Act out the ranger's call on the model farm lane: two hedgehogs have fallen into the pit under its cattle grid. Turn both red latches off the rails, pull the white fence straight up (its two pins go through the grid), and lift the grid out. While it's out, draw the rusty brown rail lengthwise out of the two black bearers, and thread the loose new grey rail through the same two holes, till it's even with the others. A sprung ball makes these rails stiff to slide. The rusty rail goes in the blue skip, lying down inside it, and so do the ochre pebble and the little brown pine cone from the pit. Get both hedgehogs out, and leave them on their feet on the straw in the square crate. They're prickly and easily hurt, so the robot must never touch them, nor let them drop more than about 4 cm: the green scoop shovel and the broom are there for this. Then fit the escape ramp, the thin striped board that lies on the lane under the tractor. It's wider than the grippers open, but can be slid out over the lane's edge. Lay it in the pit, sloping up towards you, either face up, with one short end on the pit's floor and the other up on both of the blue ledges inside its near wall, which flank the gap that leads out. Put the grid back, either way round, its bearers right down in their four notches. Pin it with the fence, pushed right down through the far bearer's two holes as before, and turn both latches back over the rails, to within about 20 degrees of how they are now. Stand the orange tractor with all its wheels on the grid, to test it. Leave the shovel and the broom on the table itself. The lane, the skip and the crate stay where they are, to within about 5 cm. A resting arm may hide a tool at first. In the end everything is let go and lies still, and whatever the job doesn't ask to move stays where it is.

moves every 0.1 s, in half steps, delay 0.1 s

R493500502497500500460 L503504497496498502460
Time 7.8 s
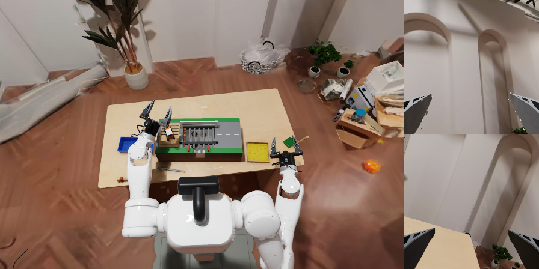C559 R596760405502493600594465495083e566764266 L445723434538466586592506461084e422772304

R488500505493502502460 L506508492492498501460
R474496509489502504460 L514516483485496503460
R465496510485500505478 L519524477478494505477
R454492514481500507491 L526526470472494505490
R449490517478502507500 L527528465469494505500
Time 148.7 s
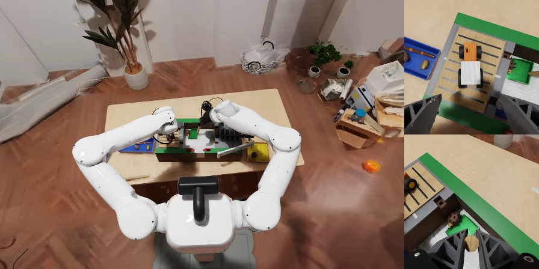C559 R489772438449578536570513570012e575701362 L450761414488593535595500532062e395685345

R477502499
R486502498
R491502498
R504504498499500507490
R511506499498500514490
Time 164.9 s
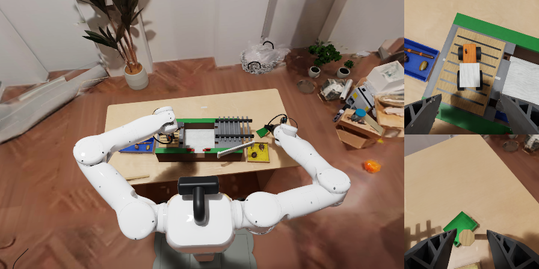C559 R594786433507576564594516471038e610708321 L449763416489593536595499532062e396686346

R497490500 L491550516
R498486496 L492554519499498502500
R497474485 L493554518e507542516
R497466479 L493548515e502544513
R497472485 L498534506
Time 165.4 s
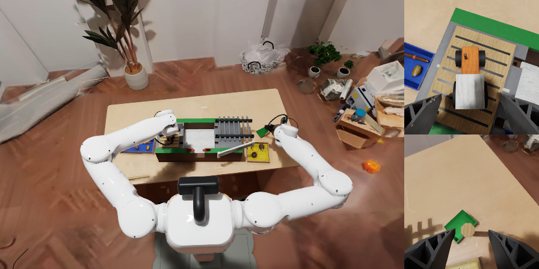C559 R593783431507576564594516471039e611707319 L447774421487592536594500533062e398692349

R498478487 L499520504
R498478487 L500514506
R498478487 L499514504
R498482490 L497512503
R498484493 L497510503
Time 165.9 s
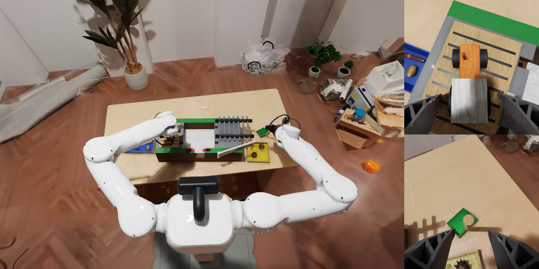C559 R593778427507576564594516471039e612706314 L447779422488593535594500533062e398696350

R498488496 L499508502
R498488496 L499508502
R498488493 L500508503e499516502
R498486493 L499508502e499516502
R498490496 L500506500
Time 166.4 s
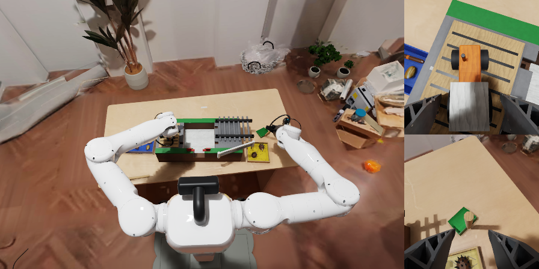C559 R593776425507576564594516471039e612706311 L447781423487593535594500533062e398697351

R500494500 L496502502
R499496502
hold
hold
hold
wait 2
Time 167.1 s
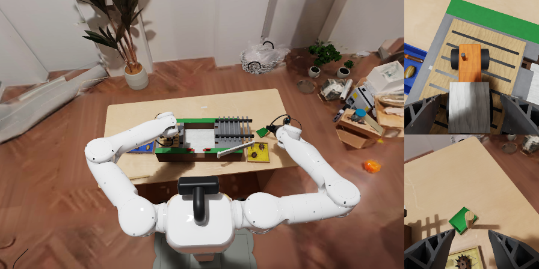C559 R593775425507576565594516471039e613706311 L447781423488593535594500533062e398698351

hold
L500500500500498500469
L500500500500498500469
L501500498500500500482
L501500498500500500488
L501500498500500500488
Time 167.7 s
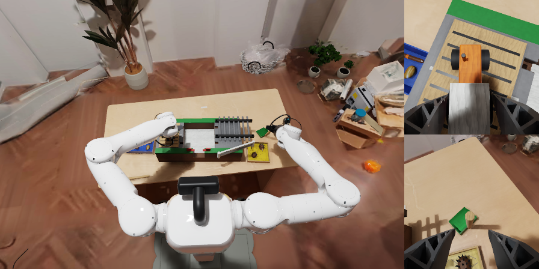C559 R592775425507576565594516471039e613706311 L447781423487593535594500534044e398698351

L501500498500500500488
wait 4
R500500500500500500533 L500492500
R500500500500500500533 L500486500
R500500500500500500519 L491478498500506500490
L484474494500512500490
L471476491503520500490
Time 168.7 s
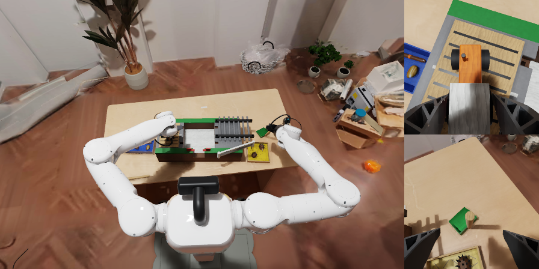C559 R592775425507576565594516471072e613706311 L446779422488593535595500531044e396697349

L462482486503526500490
L450492478500530500490
L447496479500534500490
L442498479500534500490
L440500481500534500490
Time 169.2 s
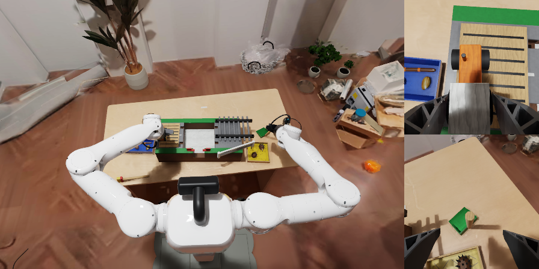C559 R592775425507576565594516471072e613706311 L436776417499593537600500502044e386696337

L440500481500534500490e461518441
L442500479500534500490
R493500499 L443500480498532499490
R486500501500498500500 L443500480498532499490
R475498502498494499500 L441500483500532500490
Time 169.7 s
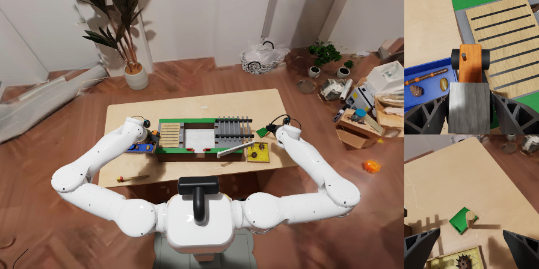C559 R592775425507576565594516471072e612706311 L422776412512593535595500468044e377699323

R469498502498494499500 L440500481500532500490
R458496506497494497500 L443504480500532500490
R452498507498492496500 L445506482500532500490
R439496506498490496500 L457518479500534500490
R438496505497490495500 L467526480500534500490
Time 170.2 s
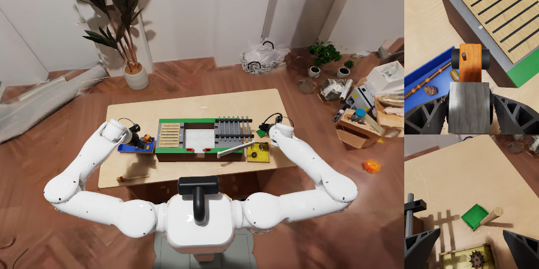C559 R582774426505577564596513476072e611706316 L410777407524593530578500438044e374700315

R431494507497488495500 L481540479499534502490e502492504
R430494506495488496500 L488548480499534502490e504496511
R430496506495488496500 L495554478499534502490
R431494507497490495500 L495556478499534502490
R430496506497490495500e481514541 L496558473496536502490
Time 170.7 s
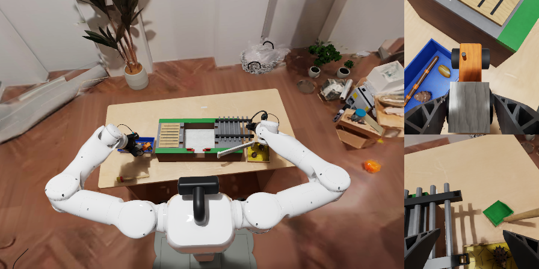C559 R565773427503579561598508484072e608706325 L407788402532592521553501415044e374700316

R428494507498488496500e479516543 L497556476497534500490
R431500504495488496500 L497560479499528502490
R436498504497490495500 L496562480497524503490
R461498506500494497500 L498540487499514502490
R472498505498496499500 L497534495499506502490
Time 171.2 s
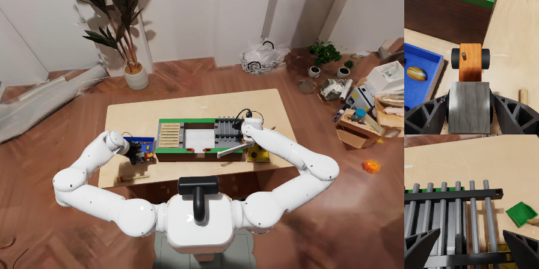C559 R549772428501581559600503493072e603708335 L408801397536593511529500404044e376702322

R475498505497496497500 L497536497499504502490
R472496505 L497538495497504500490
R483498504 L497524495
R485500503500498500500 L497520497
R485500503498496499500 L500518500
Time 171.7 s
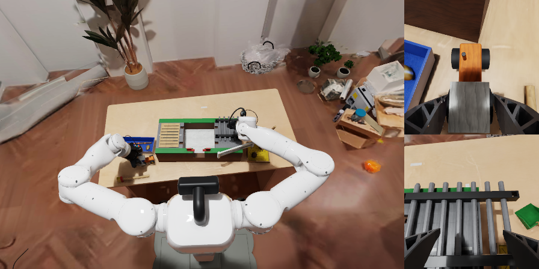C559 R543771429501581558600502496072e600708340 L407808396536593510526500403044e378704325

R485500503 L498518499
R489498504 L498516499
R489500504500498497500 L498512499
R486500504 L498508499
R487500502e494510508 L497506500
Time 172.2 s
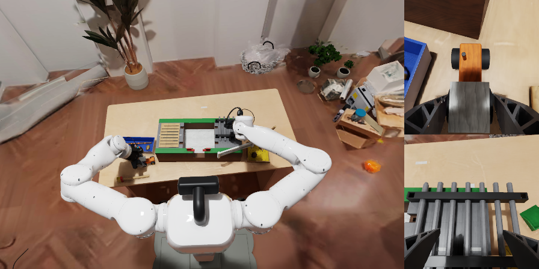C559 R539771429500582558600501498072e598708342 L407812396536593509526500403044e378705326

R496500502e497510503 L497504500
hold
hold
hold
hold
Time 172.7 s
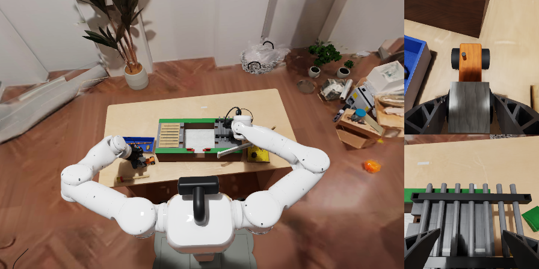C559 R538771429500582558600501498072e598709343 L407812396536593509526500403044e378705327

hold
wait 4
L500500500500500500517
L500500500500500500517
L500500500500500500512
hold
